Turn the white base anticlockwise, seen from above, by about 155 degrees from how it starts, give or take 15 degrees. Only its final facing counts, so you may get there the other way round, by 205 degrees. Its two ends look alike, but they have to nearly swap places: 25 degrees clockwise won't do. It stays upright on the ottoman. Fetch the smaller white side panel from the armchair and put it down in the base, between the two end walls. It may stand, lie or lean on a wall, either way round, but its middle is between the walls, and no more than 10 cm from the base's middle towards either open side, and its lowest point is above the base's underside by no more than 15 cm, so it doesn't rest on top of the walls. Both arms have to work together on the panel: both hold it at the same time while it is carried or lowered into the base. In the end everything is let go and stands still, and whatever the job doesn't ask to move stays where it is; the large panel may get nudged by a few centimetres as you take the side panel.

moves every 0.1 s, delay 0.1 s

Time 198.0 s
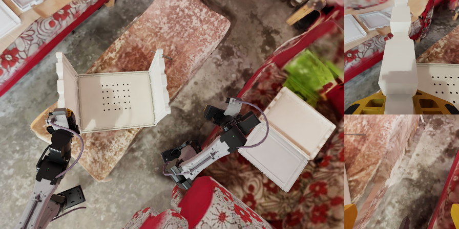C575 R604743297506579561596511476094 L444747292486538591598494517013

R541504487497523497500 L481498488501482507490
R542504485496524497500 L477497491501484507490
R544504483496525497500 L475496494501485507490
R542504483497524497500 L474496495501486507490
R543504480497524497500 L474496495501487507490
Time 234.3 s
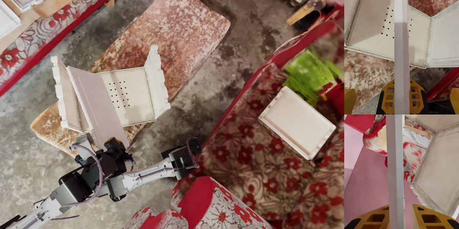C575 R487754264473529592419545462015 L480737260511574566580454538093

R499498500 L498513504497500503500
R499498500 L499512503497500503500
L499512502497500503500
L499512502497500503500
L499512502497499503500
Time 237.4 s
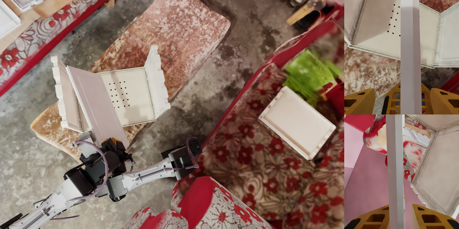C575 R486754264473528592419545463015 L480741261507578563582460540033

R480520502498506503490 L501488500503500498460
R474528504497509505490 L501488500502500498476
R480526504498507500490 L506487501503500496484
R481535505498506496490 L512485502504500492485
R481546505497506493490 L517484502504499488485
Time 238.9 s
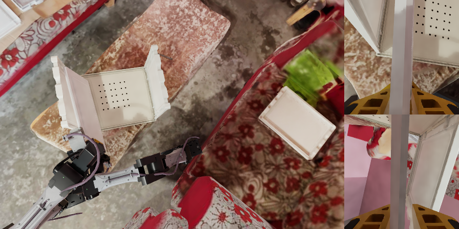C575 R467774264480526595408530473016 L464759263499583555590477536016

R506533496497499481490 L508491500506506490490
R506529496497499483490 L507491500506505491490
R507528496496499484490 L506494500505505492490
R507527496496500485490 L505496499505504493490
R507526496496500485490 L505498499504503493490
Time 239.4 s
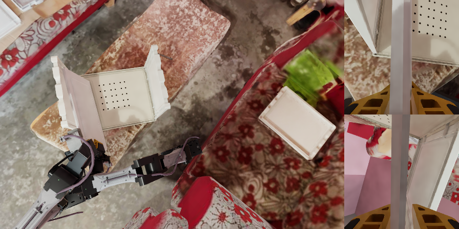C575 R467776264481525595410534473016 L463761263505581559590471532015

R507526496495500486490 L506497499503502494490
R507524496495500486490 L506498499502502494490
R508523496495500486490 L505500499501501494490
R508523496495500486490 L504502498501501494490
R508522496494500487490 L503503498501501494490
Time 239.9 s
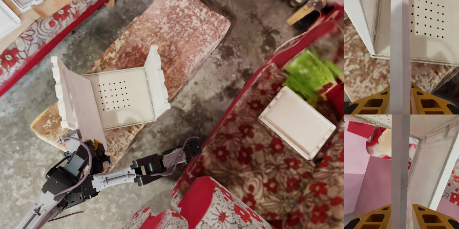C575 R467777264481524595411536473016 L462762263508579560590469530015

R508522496494500487490 L504502498501501495490
R508521496494500487490 L504502499500501496490
R508521496495500487490 L504501499499500496490
R508520496495500487490 L504501499499500497490
R508521496495500488490 L504501499499500496490
R508521496494500488490 L505501499499500496490
R508521496494500488490 L504501499499500497490
R508520496495500487490 L504501499499500497490
R508520496495500487490 L505501499499500497490
R508521496495500487490 L504501499499500497490
R508521496494500488490 L504501499499500497490
R508521496494500488490 L504501499499500497490
R508521496495500487490 L505501499499500496490
R508520496495500487490 L504501499499500496490
R508521496495500487540 L504501499499500497540
R508521496494500488540 L504501499499500497540
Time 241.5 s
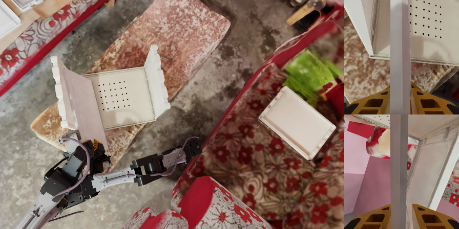C575 R467777264481525595411537472026 L463762263511579561590466528026

R508521496494501489540 L503501499499500497527
R509521498494502491521
R508521499493503492514
R508521499493503492500
R508521499493503492500
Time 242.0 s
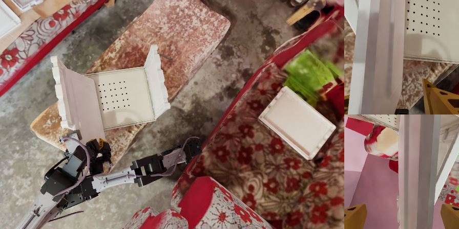C575 R466777263480524595413540471074 L463763263512579560589465528053

R508521499493503493500
R508521499493503493500
R508520499493503493500
R508520499493503494500
R510518491492502494500 L499491494
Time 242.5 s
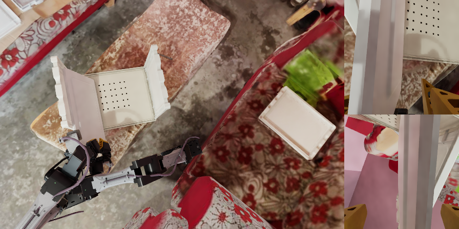C575 R466777263480524595414541471074 L463763263513579560589464529053

R511516484490501495500 L498484487
R512514474488499496500 L496472480
R512512470487499498500 L498460481505500498500
R513509473487500499500 L499456485507500498500
R512507483488502500500 L498468492506499499500
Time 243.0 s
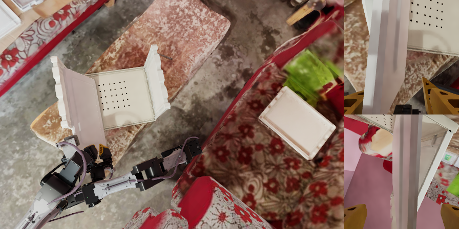C575 R468778254475528593417544465074 L462758255513581557589465529053

R511505487488503501500 L497473494505498499500
R511503488488504501500 L497475493505499500500
R511501486488503501500 L497473493505499500500
R510502487488503501500 L497473494506499500500
R510503489488503501500 L497475496505499500500
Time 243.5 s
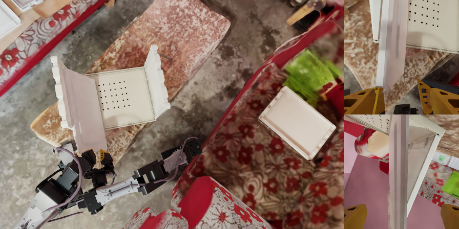C575 R469778249473530591418542462074 L462752251513581557589465530053

R510501491488504501500 L496478496505499500500
R510500491489504501500 L496480496505499500500
R510500491489503501500 L496480495505499500500
R509501491489503501500 L496480496505499500500
R509502494489504500500 L497482498505499500500
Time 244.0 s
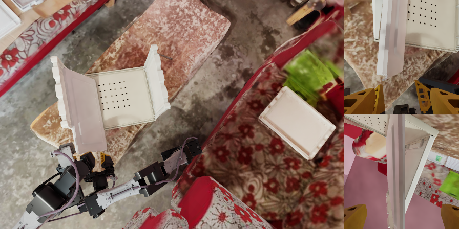C575 R469778246472532590418541460074 L461749249513581558589465529053

R509502497489504501500 L497485500504499500500
R509501498490504501500 L497487501504499501500
R509502498490504500500 L497487501504499501500
R509502498490504500500 L497488501504499501500
R509502498490504500500 L497488501504499501500
R509502498490504500500 L498488501504499501500
R509501498490504500500 L498488501504500501500
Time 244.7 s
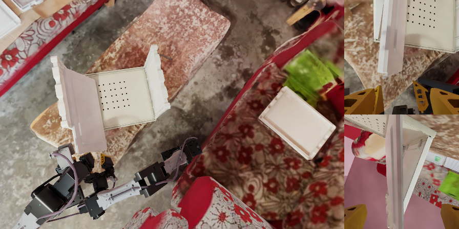C575 R469778245472533590418540459074 L461748249513580558588464530053

R508501499491504500500 L498488501504500501500
R507503499494503500500 L497488501504500501500
R506506499495503499500 L497488501504500501500
R505506499495502499500 L497488501504500501500
R505506499495502499500 L497488501504500501500
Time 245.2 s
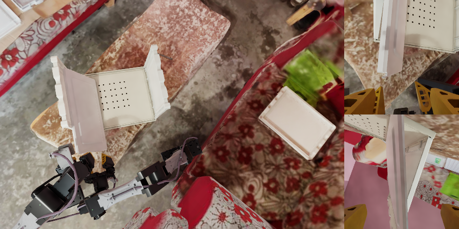C575 R470777245473536589417537459074 L461748249513580558588464530053

R505506499496502499500 L497488501504500501500
R506505500496502498500 L498491501503500501500
R506505499496502498500 L498494500
R506505499496502498500 L499497500
R506505500496502498500
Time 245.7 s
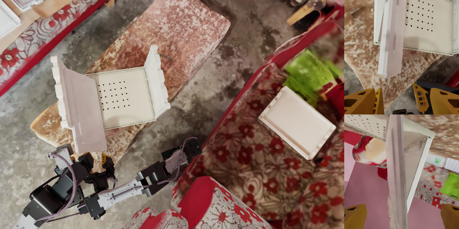C575 R470777245473536589417537459074 L460745249512579560588463530053

R506505499496502498500
R506505499496502498500
R506505499496502498500
R505505499496502498500
R506505500496502498500
R505504500496502499500
R505504500497502499500
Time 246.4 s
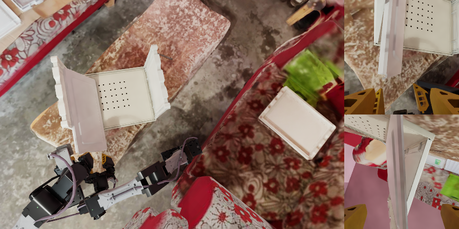C575 R470778245473538589416537459074 L460745249512579561589464529053

R504503500497501499500
R504503500497501499500
R504503500498501499500
R504503500
R504504500498501499500
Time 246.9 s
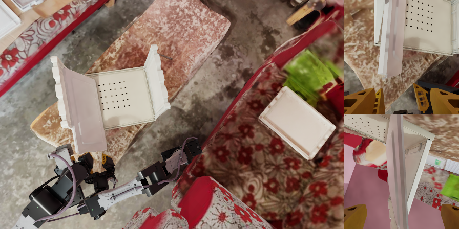C575 R470777245473538589416536459074 L460745249512579561589464529053

R504504500498501498500
R504504500498501498500
R504504500498501499500
R504504500
R504504500498501498500
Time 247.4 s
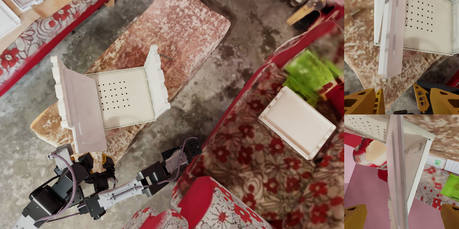C575 R470777245473538589416536459074 L460745249512579561589464529053

R504504500498501498500
R504504500498501499500
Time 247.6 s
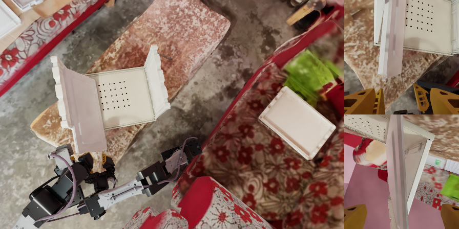C575 R470777245473538589416536459074 L460745249512579561589464529053

done
